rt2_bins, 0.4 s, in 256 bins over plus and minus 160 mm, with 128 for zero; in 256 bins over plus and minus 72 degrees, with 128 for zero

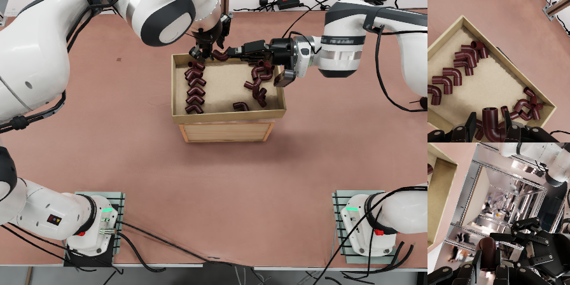R 428 -7 422, -2 100 2, -34 -3 94, 22. L 429 40 431, 21 -15 -97, 69 -67 26, 40. Camera -55 34 1047, 32 2 -95, -1 -100 -2

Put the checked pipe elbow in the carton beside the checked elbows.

0 129 128 127 129 90 126 254 126 130 143 135 126 101 139
